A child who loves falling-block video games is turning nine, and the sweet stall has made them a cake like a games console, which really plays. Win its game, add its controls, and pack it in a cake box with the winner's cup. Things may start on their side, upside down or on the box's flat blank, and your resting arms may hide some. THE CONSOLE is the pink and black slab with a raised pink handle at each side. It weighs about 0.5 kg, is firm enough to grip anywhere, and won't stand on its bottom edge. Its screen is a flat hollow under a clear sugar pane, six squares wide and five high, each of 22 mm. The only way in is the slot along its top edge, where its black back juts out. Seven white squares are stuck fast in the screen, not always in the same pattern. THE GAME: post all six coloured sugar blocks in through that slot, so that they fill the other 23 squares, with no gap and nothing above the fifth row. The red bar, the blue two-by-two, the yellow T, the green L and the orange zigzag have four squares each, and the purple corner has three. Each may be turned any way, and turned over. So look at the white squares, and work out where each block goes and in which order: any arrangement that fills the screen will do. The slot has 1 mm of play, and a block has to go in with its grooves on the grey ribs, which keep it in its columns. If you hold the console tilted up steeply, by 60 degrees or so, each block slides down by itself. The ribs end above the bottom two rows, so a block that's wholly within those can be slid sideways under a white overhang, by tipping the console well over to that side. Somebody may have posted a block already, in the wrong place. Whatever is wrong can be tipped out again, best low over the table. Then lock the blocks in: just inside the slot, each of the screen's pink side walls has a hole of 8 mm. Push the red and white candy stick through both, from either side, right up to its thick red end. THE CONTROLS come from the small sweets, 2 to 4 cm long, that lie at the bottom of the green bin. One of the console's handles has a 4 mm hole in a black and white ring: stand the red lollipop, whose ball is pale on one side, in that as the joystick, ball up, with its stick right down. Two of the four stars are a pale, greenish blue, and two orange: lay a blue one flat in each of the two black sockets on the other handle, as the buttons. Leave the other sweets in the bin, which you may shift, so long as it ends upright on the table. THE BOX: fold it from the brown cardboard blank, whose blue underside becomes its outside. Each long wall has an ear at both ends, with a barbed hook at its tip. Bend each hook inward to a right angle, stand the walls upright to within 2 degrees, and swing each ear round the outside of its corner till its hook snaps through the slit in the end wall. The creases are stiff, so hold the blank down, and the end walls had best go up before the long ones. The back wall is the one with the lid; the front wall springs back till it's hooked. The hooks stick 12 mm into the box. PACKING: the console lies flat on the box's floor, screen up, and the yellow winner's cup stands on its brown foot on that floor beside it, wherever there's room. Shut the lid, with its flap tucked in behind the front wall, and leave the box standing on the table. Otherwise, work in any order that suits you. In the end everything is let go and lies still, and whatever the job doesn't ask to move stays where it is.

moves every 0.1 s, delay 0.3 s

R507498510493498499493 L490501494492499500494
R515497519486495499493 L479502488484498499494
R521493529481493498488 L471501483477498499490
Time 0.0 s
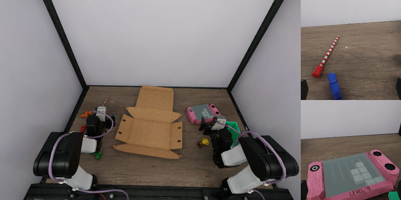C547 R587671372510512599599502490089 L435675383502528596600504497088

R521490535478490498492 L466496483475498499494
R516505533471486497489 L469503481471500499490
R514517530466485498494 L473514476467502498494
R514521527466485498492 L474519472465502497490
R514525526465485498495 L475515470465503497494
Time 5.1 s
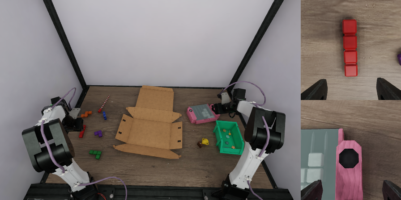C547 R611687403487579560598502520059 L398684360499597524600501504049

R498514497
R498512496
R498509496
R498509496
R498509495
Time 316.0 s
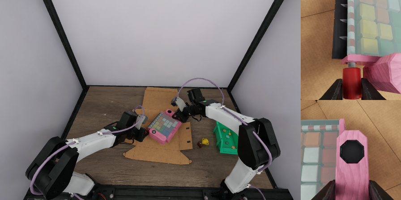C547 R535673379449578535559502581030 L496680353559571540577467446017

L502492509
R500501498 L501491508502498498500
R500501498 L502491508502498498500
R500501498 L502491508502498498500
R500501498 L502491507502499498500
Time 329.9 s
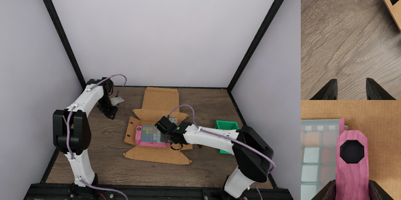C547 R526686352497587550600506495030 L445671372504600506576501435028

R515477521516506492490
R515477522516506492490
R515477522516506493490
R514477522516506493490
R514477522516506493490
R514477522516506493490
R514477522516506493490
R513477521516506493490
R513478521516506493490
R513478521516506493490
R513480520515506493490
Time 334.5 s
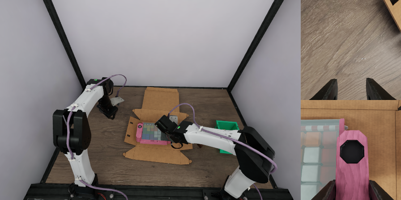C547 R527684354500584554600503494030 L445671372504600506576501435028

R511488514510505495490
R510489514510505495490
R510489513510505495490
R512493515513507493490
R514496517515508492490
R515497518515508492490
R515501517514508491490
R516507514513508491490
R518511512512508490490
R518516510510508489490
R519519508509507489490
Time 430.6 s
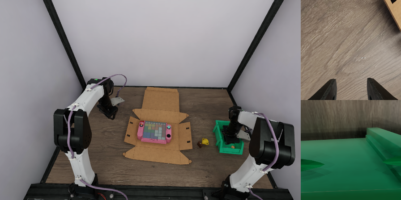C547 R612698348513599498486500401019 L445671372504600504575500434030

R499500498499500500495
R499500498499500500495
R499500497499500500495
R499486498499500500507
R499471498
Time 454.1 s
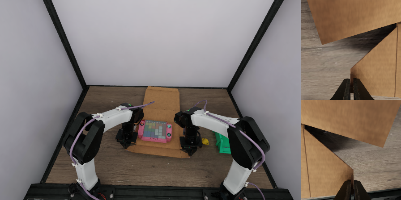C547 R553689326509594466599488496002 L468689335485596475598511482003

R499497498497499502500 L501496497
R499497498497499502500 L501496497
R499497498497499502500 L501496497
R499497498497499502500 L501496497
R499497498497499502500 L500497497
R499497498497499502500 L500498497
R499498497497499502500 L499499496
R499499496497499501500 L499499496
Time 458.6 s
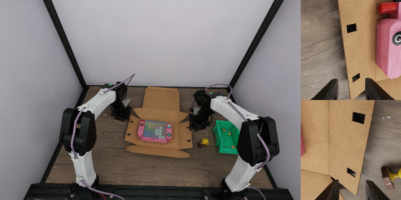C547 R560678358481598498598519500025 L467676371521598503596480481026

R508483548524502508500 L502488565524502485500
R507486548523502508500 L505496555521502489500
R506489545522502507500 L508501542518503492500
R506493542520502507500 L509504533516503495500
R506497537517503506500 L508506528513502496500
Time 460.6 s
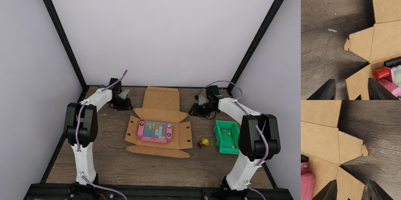C547 R563679385460585534592538512030 L469679394542587526590465474032

R502501508504504499500 L501496506504500499500
R503501508504504499500 L501497506503500499500
R503500508504504499500 L501497505503500499500
R503501508504504499500 L501497505503500500500
R502500508504504499500 L501497505503500500500
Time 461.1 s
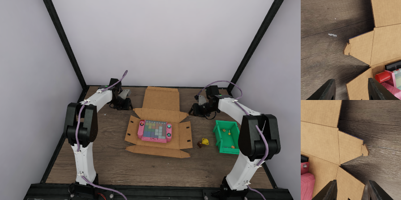C547 R563679385460585534592538512030 L469680395542586527589465472032

R502501508504504499500 L501497505503500500500
R502500508504504499500 L499497505503500500500
R503501508504504499500 L500497505503500500500
R503500508504504499500 L500497505503500500500
R503500508504504499500 L500497505503500500500
R502500508504504499500 L500497505503500500500
R502501508504504499500 L499497505503500500500
R502500508504504499500 L500497505
R503501508504504499500 L500497504
R503500508504504499500 L500498503
R503501508504504499500 L500498503
R502500508504504499500 L500498503
R502509512505502502500 L502506508501502496500
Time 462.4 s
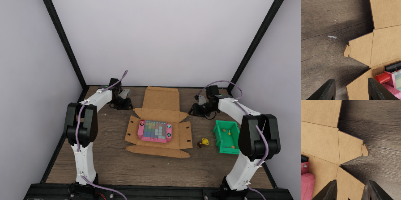C547 R563679385460585534592538512030 L469679396543586528589465472032

R503516517506500504500 L503514512501504493500
R503516516506500504500 L504514511501504493500
R502517517505499504500 L504515513501504493500
R501512517506499504500 L504508514502503494500
R499510518507499504500 L505506515503503494500
R499509518507500503500 L505505515503503494500
R501504516507501502500 L503500514504502495500
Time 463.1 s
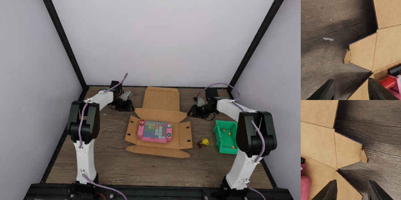C547 R562684387455583533590542515030 L471686397548584524586460469032

R500501515507502501500 L503495514504501496500
R500501514506503501500 L503493514504500497500
R499502514506503500500 L504495514504500498500
R498504514505503500500 L506497512504500498500
R497504513505503500500 L506499511503500498500
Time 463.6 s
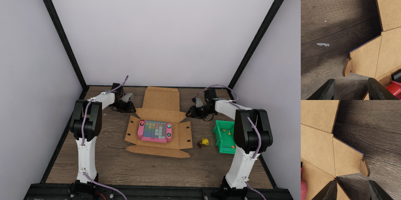C547 R561688389451581532587545519030 L473690398553582522583456467032

R498502512505503500500 L506497509503500498500
R499500511505504500500 L504496508
R500498511504504500500 L504494507
R500498510504504500500 L504494506
R500498510504504500500 L504494506
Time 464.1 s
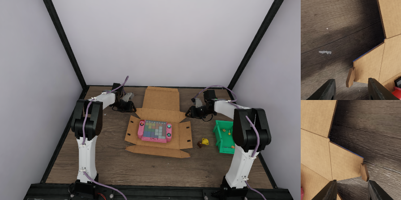C547 R561690391451581533587545520030 L474692400553581524583456466032

R500498510504504500500 L504494506
R500498510504504500500 L503494506
R500498510504504500500 L503494505
R500498510504504500500 L503494506
R500498509504503500500 L503494506
R500499506503503499500 L503494506
R501501503 L503494506
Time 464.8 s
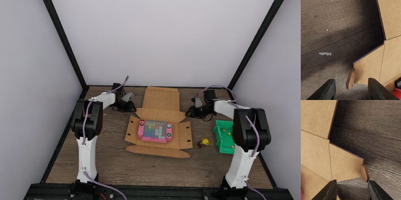C547 R561690391451580534587545520030 L474692401553581524583456465032

R501502501 L503494506
R502503500 L503495505
R502503499 L502496504
R503503499 L502498502
R502503499 L501498501
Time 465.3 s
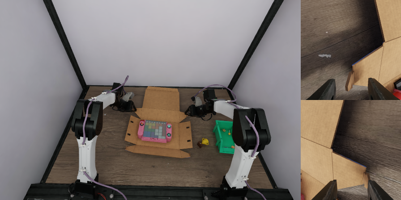C547 R560689393451579537587545520030 L474691401554581525583456465032

R502503499 L501499501
R503503499 L501498501
R503503499
R502503499 L501498501
R502503499
R503503499
R503503499
R502503499
R502503499
R503503499
R503503499
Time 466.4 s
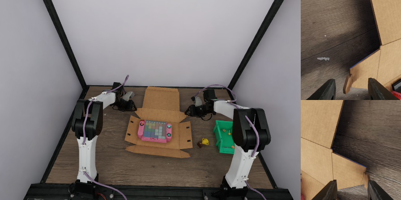C547 R560689393451579537587545520030 L475690402554580525582455465032

R502503499
R502503499
R503503499
R503503499
R502503499
R502503499
R503503499
R503503499
R503503499
R502503499
R502503499
R502502499
R502502499
R502502499
R502502499
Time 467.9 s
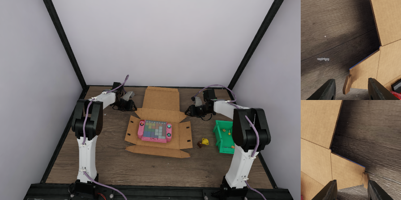C547 R560689393451579538587544520030 L475690402554580525582455465032

R507497497500501499506
R512492495500502499506
R516488493500502499508
R516483491500501499505
R514481492
R510481494
R505484496
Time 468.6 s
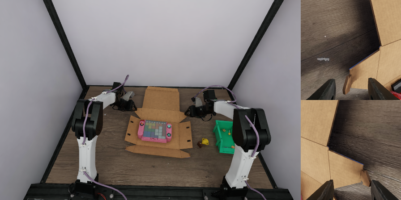C547 R561690393452580537588545519038 L475690402554580525582455465032

R504486496
R504487497
R504487497
R504487498
R504486498
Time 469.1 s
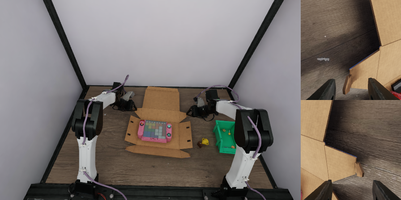C547 R563688391452580536588544517039 L475690402554580525582455465032

R504486498
R504486498
R504486498
R504486498
R504487499
R503489499
R503491499
R503491499
R503491499
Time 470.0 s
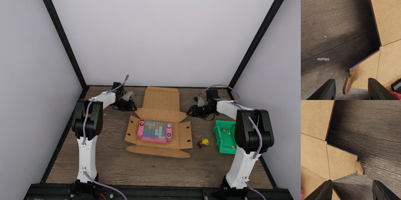C547 R564687391453580537588544518039 L475690402554580525582455465032

R503491499
R503491499
R502491499
R501493499
R501494499
R501494499
R501494499
R501494499
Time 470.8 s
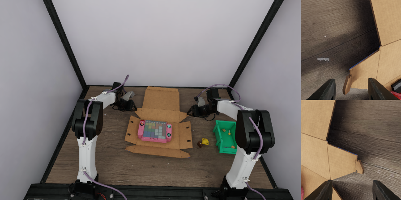C547 R564687391453580537588544518039 L475690402554580525582455465032

R501496500
R501496500
R501496500
R502502502499498506500
R502507505498495511500
R502507505499496511500
R498512507498495511500
R493512507498495510500
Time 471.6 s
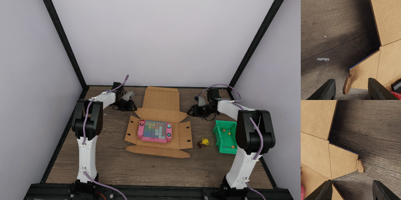C547 R564686391451579537587545519039 L475690402554580525582455465032

R491510509499494510500
R491508510500496507500
R491505510501497505500
R490504510502497503500
R488504511502497503500
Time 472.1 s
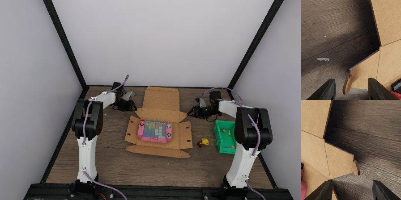C547 R565690391442575532581555520039 L475690402554580525582455465032

R489505511502498502500
R491504509502498502500
R492502508502499502500
R493502507
R494502507
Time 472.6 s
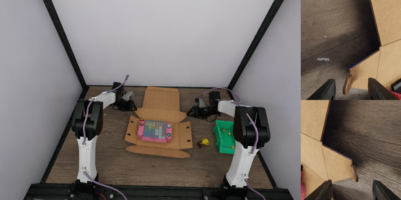C547 R564691392440573532580556521039 L475690402554580525582455465032

R494502506
R494503505
R494503505
R494503505
R494503505
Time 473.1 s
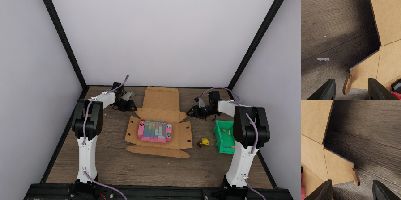C547 R564691393440573533580556522039 L475690402554580525582455465032

R494503505
R495503504
R496501504
R498498504
R499497503
R499497503
R499498502
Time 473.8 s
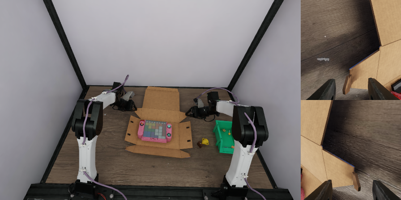C547 R562692394439572532579557522039 L475690402554580525582455465032

R499498502
R499498502
R499498502
R499498502
R499498502
R499498502
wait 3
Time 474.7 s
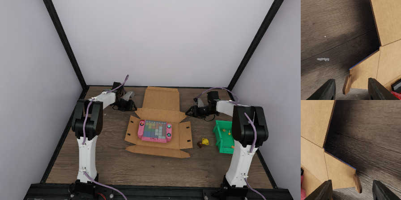C547 R562692394439572533579557523039 L475690402554580525582455465032

hold
R500501500499500500495 L500500500500500500495
R500501500499500500495 L500500500500500500495
R500501499499500500492 L500500500500500500492
R501501498499500500492 L500500500500500500492
R500501498499500500492 L500500500500500500492
R500501498499500500492 L500500500500500500492
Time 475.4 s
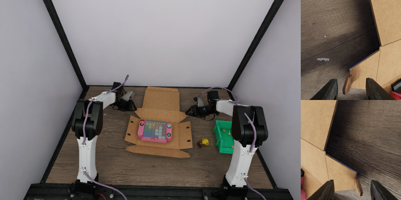C547 R562691395439572533579557523035 L475690402554580525582455465027

R500501497499500500492 L500500500500500500492
R500501497499500500492 L500500500500500500493
R500501498499500500492 L500500500500500500494
R501501498499500500492 L500500500500500500495
R500501498499500500492 L500500500500500500495
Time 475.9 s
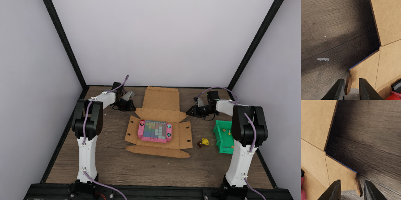C547 R562691395439572533579557523021 L475690402554580525582455465013

R500501497499500500494 L500500500500500500495
R500501498499500500495
R501501498499500500495
R500501498499500500495
R500501497 L500500500500500500506
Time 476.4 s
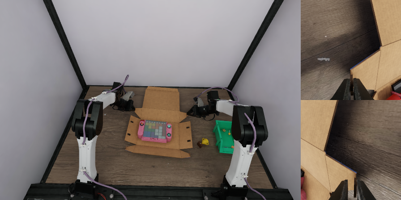C547 R562691395439572533579557523007 L475690402554580525582455465003

R500501498
R500501498
R500501497500498500506
R500500496502502493500 L501499499502497505500
R500499495504506487500 L501498498505494510500
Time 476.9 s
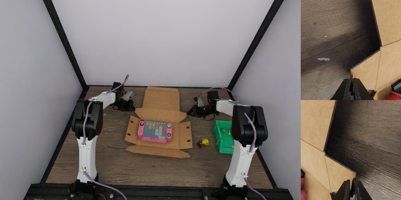C547 R562691395439572533579558521004 L475690402554580525582455466003

R500497494506510481500 L500498497508491515500
R500494492507512477500 L500496496511489518500
R501492491507514475500 L500495496511487519500
R501492491508515475500 L500497496511487519500
R501493491508516475500 L499498497512486519500
R502493490508516476500 L499499497512486518500
R502493491508517476500 L499499497512485518500
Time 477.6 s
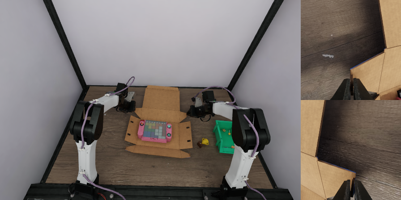C547 R561691395459581543591539514004 L475689401537585537592472471003

R503493490508517477500 L499499497512484518500
R503493490509517478500 L498499497512484517500
R504493489509517479500 L498498497512485516500
R504494490507512484500 L498499497509489511500
R505495491504508489500 L498498498506493507500
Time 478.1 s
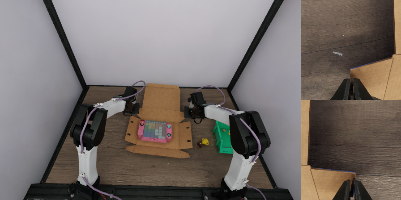C547 R561689393492584554599511497004 L475688400512585552599496484003

R505496492502504494500 L498499498504496504500
R505497493501502496500 L498499498503498503500
R504497493501501497500 L499499498503498502500
R504497493501501497500 L499500498503499502500
R504497493501501497500 L499499498503499502500
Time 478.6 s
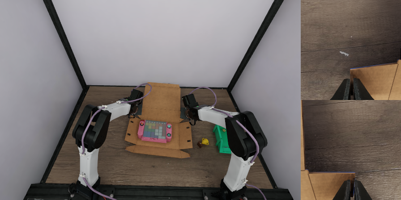C547 R560688392510581558599498487003 L475688400498582558600507493003

R504497493501501497500 L499500498503499502500
R504498493501501497500 L499499498503499502500
R504497493501501496500 L499499498503499502500
R504498493500500497500 L499500498502499502500
R504498493 L499499498502499502500
R504498493 L499499498502499502500
R504498493 L499499498502499502500
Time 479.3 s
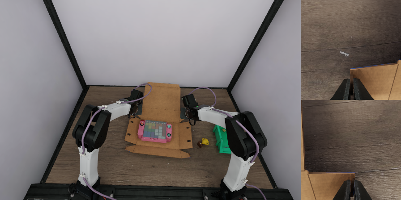C547 R560688392511580559599497486003 L475688400498581558600507494003

R504498493 L499499498502499502500
R504498494 L499499498502499502500
R504499495 L499500498502499502500
R503501497 L498500498
R504502498 L499500498
R504502498 L498500498
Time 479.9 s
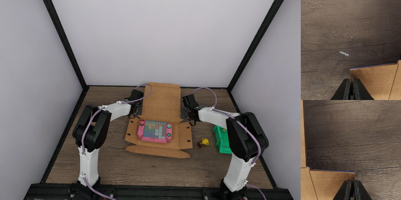C547 R560687391511580559599497486003 L476688400497581559600507494003

R504502498 L498500498
R503502498 L499500498
R503502498 L498500498
R504502498 L499500498
R503502498 L498500498
R503502498499502496500 L499500498500497503500
R503502498499503494500 L499500498501495506500
R503502498499503495519 L499500499501495505520
R504502498499502496519 L498500499500496504520
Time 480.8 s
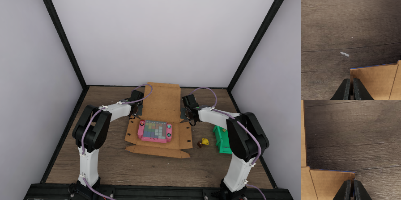C547 R560687391511580559599497486003 L476688400497580560600508495003

R504502500499502497514 L497501500499497502515
R506501503500503498500 L492501502499496502500
R507500504500503498500 L491502503499496502500
R506500504501503498500 L491501503499496502500
R505489496500503500500 L491492494498497501500
